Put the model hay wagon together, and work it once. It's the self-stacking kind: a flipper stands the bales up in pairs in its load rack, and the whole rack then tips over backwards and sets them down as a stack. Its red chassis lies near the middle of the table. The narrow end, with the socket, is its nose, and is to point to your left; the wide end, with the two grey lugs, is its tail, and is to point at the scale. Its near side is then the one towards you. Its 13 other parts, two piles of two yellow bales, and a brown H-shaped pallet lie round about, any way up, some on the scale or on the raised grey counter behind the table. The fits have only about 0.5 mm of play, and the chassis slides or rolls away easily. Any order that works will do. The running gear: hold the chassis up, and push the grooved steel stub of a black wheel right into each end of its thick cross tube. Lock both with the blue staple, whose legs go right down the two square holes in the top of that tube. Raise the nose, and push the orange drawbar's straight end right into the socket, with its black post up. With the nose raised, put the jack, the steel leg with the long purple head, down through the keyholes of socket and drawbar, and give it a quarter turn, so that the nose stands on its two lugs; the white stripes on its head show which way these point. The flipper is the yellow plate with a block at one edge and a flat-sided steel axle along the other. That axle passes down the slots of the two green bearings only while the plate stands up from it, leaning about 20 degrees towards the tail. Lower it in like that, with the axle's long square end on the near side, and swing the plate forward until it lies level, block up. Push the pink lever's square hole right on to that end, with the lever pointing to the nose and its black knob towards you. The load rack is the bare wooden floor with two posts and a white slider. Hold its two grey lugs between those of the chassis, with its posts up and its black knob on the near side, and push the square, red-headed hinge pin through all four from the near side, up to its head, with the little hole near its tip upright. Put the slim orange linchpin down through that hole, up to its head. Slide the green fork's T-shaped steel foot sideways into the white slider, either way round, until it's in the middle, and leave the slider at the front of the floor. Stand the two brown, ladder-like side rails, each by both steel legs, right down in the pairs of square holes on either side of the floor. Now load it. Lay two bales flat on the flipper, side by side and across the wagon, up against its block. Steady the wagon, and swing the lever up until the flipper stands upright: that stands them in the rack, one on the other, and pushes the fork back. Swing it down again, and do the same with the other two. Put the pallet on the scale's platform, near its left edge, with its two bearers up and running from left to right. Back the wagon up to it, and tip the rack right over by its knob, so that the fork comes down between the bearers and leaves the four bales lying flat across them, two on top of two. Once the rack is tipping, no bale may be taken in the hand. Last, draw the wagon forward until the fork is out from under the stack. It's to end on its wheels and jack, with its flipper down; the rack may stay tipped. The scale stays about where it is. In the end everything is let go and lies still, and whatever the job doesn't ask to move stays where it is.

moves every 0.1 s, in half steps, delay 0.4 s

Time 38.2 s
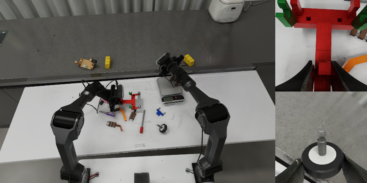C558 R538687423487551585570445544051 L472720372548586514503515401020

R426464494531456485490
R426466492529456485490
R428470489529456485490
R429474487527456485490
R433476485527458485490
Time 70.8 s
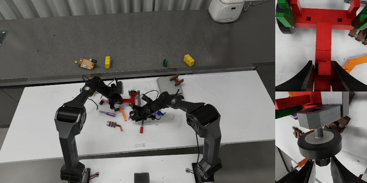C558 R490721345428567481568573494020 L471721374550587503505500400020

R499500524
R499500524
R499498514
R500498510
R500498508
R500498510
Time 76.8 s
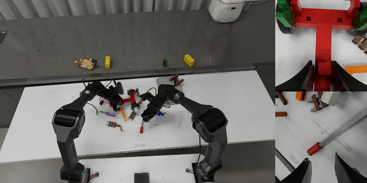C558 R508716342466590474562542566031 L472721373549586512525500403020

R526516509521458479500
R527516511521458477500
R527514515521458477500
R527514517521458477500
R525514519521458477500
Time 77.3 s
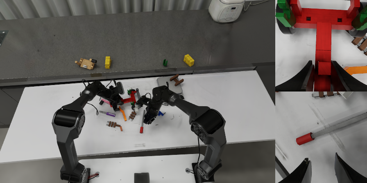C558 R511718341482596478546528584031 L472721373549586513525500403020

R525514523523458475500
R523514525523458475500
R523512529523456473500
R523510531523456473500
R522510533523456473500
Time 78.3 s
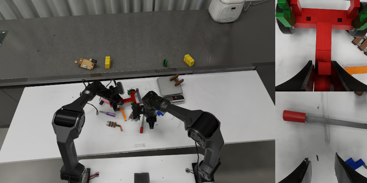C558 R515719343511599500494500600034 L472721373549586513525500403020

R516500543524458469500
R516498545524458467500
R516498547526458467500
R520500545524458465500
R522502543522460463500
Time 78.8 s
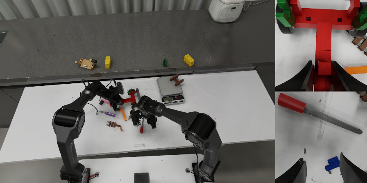C558 R515719347522596517464492593044 L472721373549586513525500403020

R532510540520464461500
R538514538518472461500
R538512536516478467500
R536510534513484473500
R535508530511488477500
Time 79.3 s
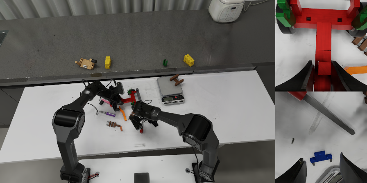C558 R515719350530590530443491582044 L472721373549586513525500403020

R535508528509492478500
R535506528509492480500
R535506528509494480500
R535506528511494481500
R531502529511494482500
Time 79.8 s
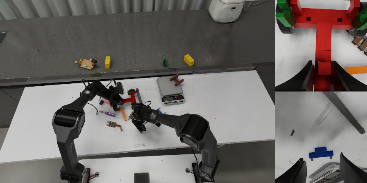C558 R519721352537586535436496576044 L472721373549586513525500403020

R529500529511494484500
R525498529511494484500
R525498529511494484500
R523498529511494486500
R523498529511494486500
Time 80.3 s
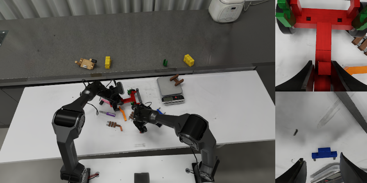C558 R521723351539585535435499576044 L472721373549586513525500403020

R521498525509494486500
R513496521508496490500
R509496514506496494500
R506496508
R504498504
R500498502
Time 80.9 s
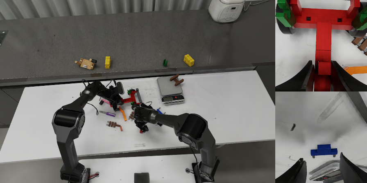C558 R523723354543582539433500574044 L472721373549586513525500403020

hold
hold
R504512504500502498500
R506524510
R508528510
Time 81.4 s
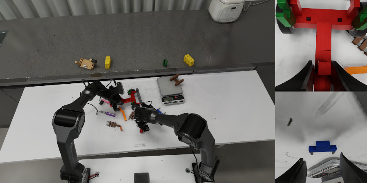C558 R524723355544580540433500574045 L472721373549586513525500403020

R506528510
R504524508
R504520508500500500500
R502516506
R502516506
R502518506
R504520506
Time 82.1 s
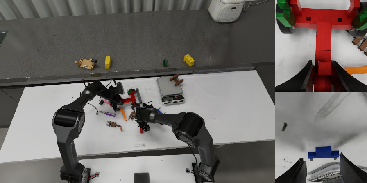C558 R526727357545580540433500575045 L472721373549586513525500403020

R502514504
R500508502
R498504500
R498504500
R498504500
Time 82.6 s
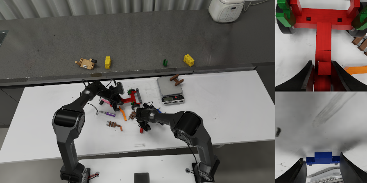C558 R527730358546580540434501575045 L472721373549586513525500403020

R498504500
R498502498498500500460
R498502498500500500460
R500500500500500500470
R500500500500502500477
R500500498500500500477
R498500500500500500477
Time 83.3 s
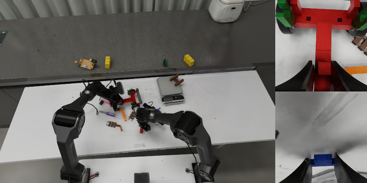C558 R527731358545580540433501575023 L472721373549586513525500403020

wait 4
R496484500500500502490 L498496502500506502490
R494468502 L496490504500512502490
R494460506498504508490 L496492504500518502490
R498452510497508512490 L494498504500522502490
R504456510495512516490 L494510500500522502490
R508460510495514516490 L492516500498522502490
R508466508493516518490 L492516500498522502490
R508468508491518520490 L492514502498522502490
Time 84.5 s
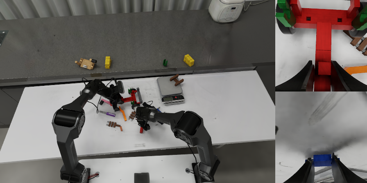C558 R526728359544581538435499576023 L473719373550586510518501402020

R506468506491520524490 L492510500498516502490
R504470506491520526490 L492508498498510502490
R500472506491520528490 L494508496498506502490
R496472506491520530490 L494508496496506500490
R492472506491520530490 L494506496
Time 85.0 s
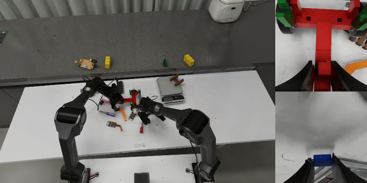C558 R528723361539588528445497583023 L473720374550587505506502400020

R486472507490518532490 L494506496
R482472507490518534490 L496506498
R478472509492518536490 L496504498
R472468509492518538490
R465466510492518540490
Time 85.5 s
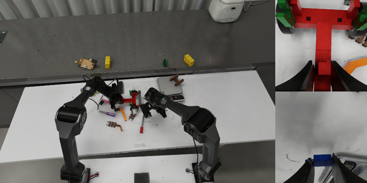C558 R529720362528595516459497591023 L472721374550587503504501400020

R457462514494518546490
R451458516494518548490
R443452517494518552490
R437446521495518556490
R429442523495518558490
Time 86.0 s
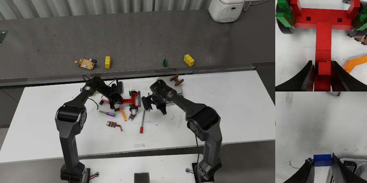C558 R527718363513599506471498596023 L472721374550587502503500400020

R425438524497516560490
R419432526497514560490
R415432528497514562490
R412430530499512560490
R413430528501512560490
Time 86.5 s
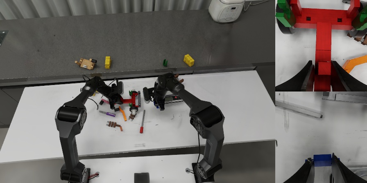C558 R519711366482598498485499599023 L472721374550587502503500400020

R415430528501510558490
R416428530503510556490
R416426532503510556490
R416424532503512556490
R433432529504512546490
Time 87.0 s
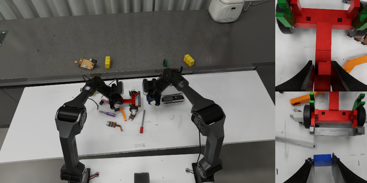C558 R508704369455589495490501600023 L472721374550587502503500400020

R435438525504510544490
R435442523504510542490
R435442523504510542490
R439442521502510540490
R451444518502510532490
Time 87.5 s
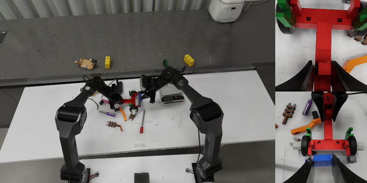C558 R499701371437578494491501600023 L472721374550587502503500400020

R457450514503510528490
R461454512503510526490
R459460512503510526490
R459464510501510526490
R459466510501510526490
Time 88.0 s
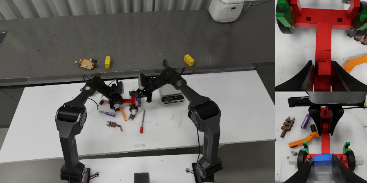C558 R494700372430571493491501600023 L472721374550587502503500400020

R463460510501510526490
R467454510501510524490
R469450511501510522490
R469450511501510522490
R469450511501510520490
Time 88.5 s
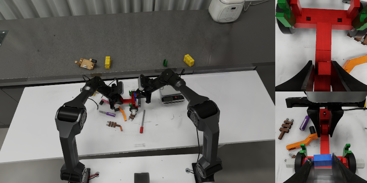C558 R492703373427568493491501600023 L472721374550587502503500400020

R469450511501510520490
R474452509501510520490
R478458507501508516490
R484466503501506512490
R490480502500504508490
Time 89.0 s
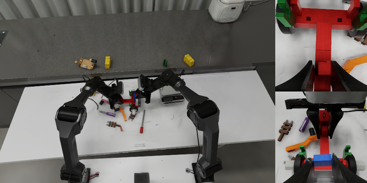C558 R491703373426567493492501600023 L472721374550587502503500400020

R496490500
hold
hold
hold
hold
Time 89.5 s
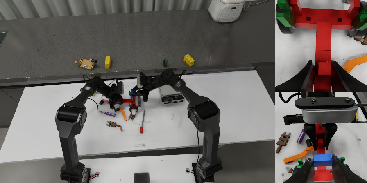C558 R488697374421561497496500600023 L472721374550587502503500400020

R504508500
R506514502
R504522502
R504528502498502500490
R502536502
R502540502
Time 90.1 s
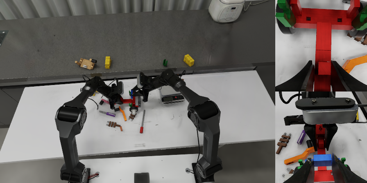C558 R488698374421561497496500600023 L472721374550587502503500400020

R502532502
R502532502
R502530500
R502532500
R502526498
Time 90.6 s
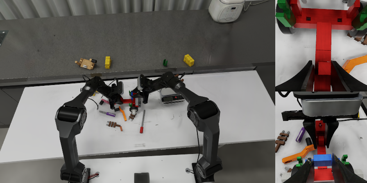C558 R488702374420560498497499600023 L472721374550587502503500400020

R502526498
R500526498
R500528498
R500526496
R500520496
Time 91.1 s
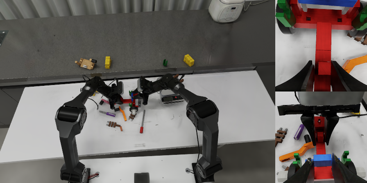C558 R488705374420560499497499600023 L472721374550587502503500400020

R500514494
R500512494
R500512494
R500512494
R500510494
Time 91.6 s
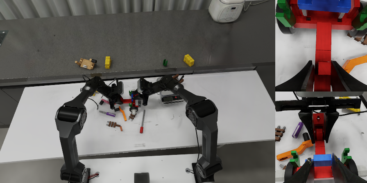C558 R488707374420560499498499600023 L472721374550587502503500400020

R500506494
R500502494
R500500496
hold
hold
hold
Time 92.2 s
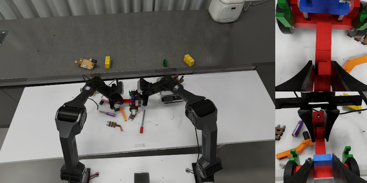C558 R488709374421561498498500600023 L472721374550587502503500400020

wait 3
R502500502500498500490
R504502502
R504502504
R504502506
R504502506
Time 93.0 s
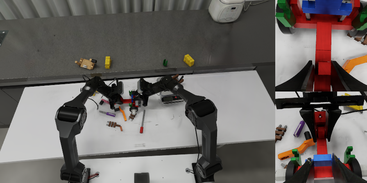C558 R488709373420561497497501600023 L472721374550587502503500400020

R504502506
R504504506
R504504506
R504508506
R502510506
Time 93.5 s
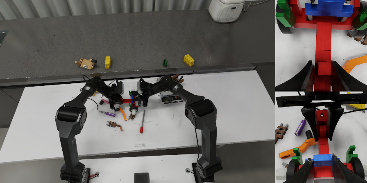C558 R488710373421561496495501600023 L472721373550587502503500400020

R502510506
R504508506
R504508506
R504508506
R504508506
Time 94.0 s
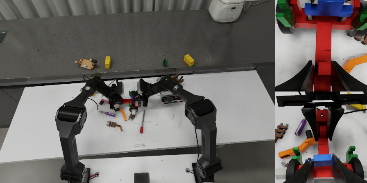C558 R488710373421561496495501600023 L472722373550587501503500400020

R504508504
R504506504 L504498500
R504506504 L504498500
R504506504
R504506504
R504506504
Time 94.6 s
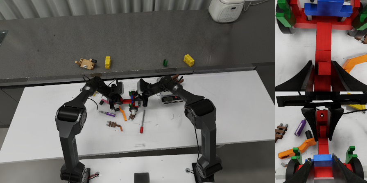C558 R488710373420560496495501600023 L471722373550587501503500400020

R504504504
R504504504
R502504502
R502504502
R500496498
R498490498
R498490498
R498490498
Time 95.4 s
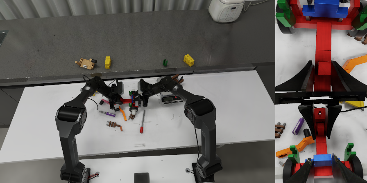C558 R488712374421561497496501600023 L472722374550587501503500400020

R500498498
R500504500
R500510500
R500514500
R502520500
R502522500
R502518502
R500512502
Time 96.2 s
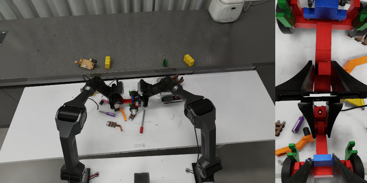C558 R489713374421561496495500600023 L472721374550587502503500400020

R500508502
R500508502
R500508502
R500508502
R502508502
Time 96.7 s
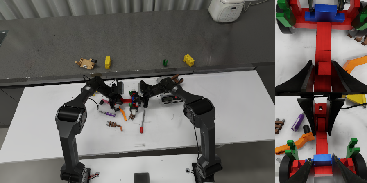C558 R489715374421561496495500600023 L472721374550587501503500400020

R502506500
R502504500
R502504500
R502504500
R502504500
R502504500
hold
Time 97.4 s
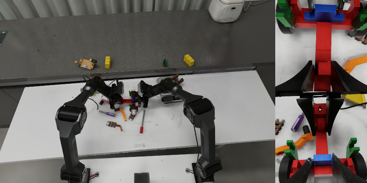C558 R488715374420560496496501600023 L472722374550587502503500400020

R502504500
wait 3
R500502500500500498514
R500502500500500498512
R500502500500500498509
R496490496
R496490496
R496490496
R496492496
R496492498
R496492498
R496492498
R496492498
R496494498
R496494498
R496494498
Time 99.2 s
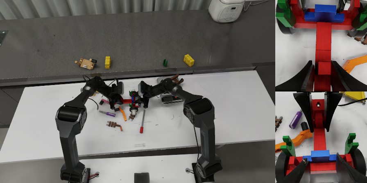C558 R489717374421561497496500600034 L472722373550587501503500400020

R496496498
R496496498
R496496498
R498496500
R498496500
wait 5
R506484500
R512468501
R516454501498500500500
R522452501
R524466499494504492500
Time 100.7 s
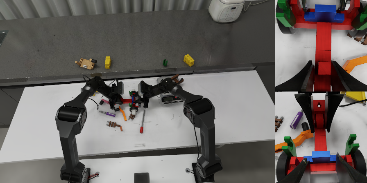C558 R489716374421561496496500600034 L472721373550587501503500400020

R524480495491506488500
R526494493489510481500
R526500493487512479500
R526504495487516477500
R526508495487518477500
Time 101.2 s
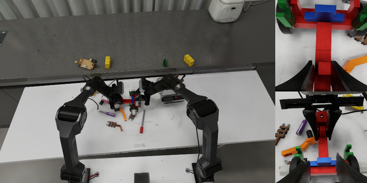C558 R491706373422562495496503600034 L472721373550587501503500400020

R526510497487518475500
R526514499489520475500
R528516503489522475500
R528514507491522476500
R530516509493524476500
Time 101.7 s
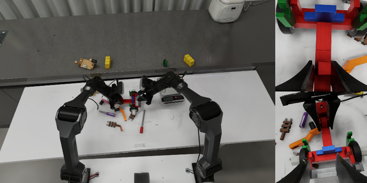C558 R496705371431572495506513599034 L472721373550587501503500400020

R529514511495524476500
R531514516497528476500
R533516520497530476500
R535514524499532476500
R537514528501534474500
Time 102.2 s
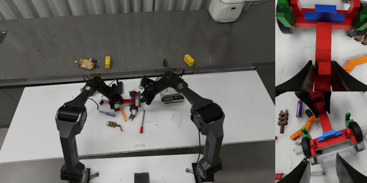C558 R501705369441581496520520596034 L472721373550587501503500400020

R539512532505536474500
R542512536507538474500
R544510540509542474500 L510498506502494498490
R544508544511542475500 L521494513502490494490
R544506550515544475500 L529498521502486490490
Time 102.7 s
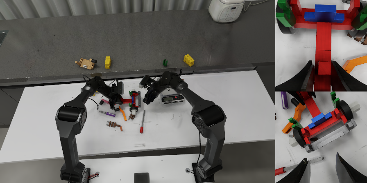C558 R507706369456590501544521587034 L472721373550587501503500400020

R543502554519544477500 L533500526503484488490
R541498558521544479491 L537506528503482486490
R539494562525542481491 L539512530501482486490
R537492566529542481500 L541522532501480486490
R535490566531538483500 L539526532499478488490
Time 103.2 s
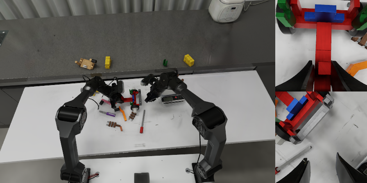C558 R514707371472596508567513573034 L473720376552585505508501400020

R527490561529526487500 L531522528500482490490
R521488561530522491500 L523522519500486492490
R517486561530518491500 L517522515500490494490
R517486563530518491500 L516524511500494496490
R515488561528514491500 L516524509
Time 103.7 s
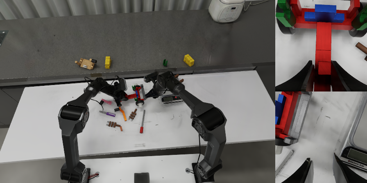C558 R522706376490597520588499547026 L480723382558580514521502402020

R511488559528510491500 L512522505
R511492559528510491500 L510520502
R511494559528510491500 L510518502
R509496557526506491500 L508514500
R506498552524498493500 L508512498
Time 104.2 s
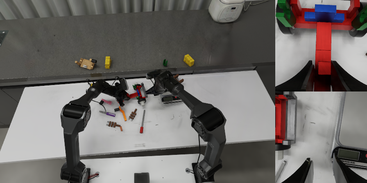C558 R524704379497596528594494533026 L482726384560579517526501403020

R502498548522494493500 L508508498
R502498546520492493500 L508506498
R502500544520492493500 L508506498
R502500544520490493500 L508506498
R502498538516492493500 L508506498
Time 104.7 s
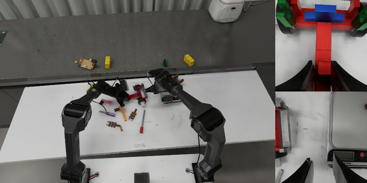C558 R526703382501595532597491524026 L482728384560578517526501403020

R501498526512494495500 L504504498
R501498516508496496500
R500494510506498498500
R500496504
hold
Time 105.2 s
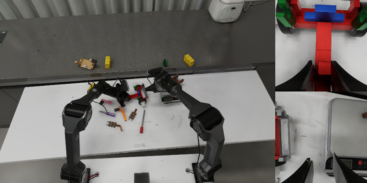C558 R526704386503593538596487526026 L483728384560578517526501403020

L500502500500498500514
L500502500500498500509
L500502500500498500506
L496510498
L494512496
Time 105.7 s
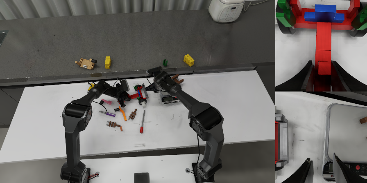C558 R526704387503592540595485527026 L483728384560578517526501403022

L494512496
L496512494
L496510494
L496510494
L498506496
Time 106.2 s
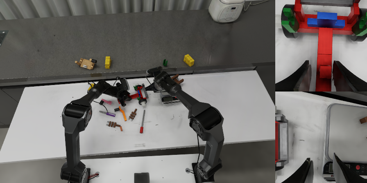C558 R526704387503592540595485527026 L484727385561577519527502404029

L498504498
hold
hold
R486504501 L490486498
R472506503 L480470497
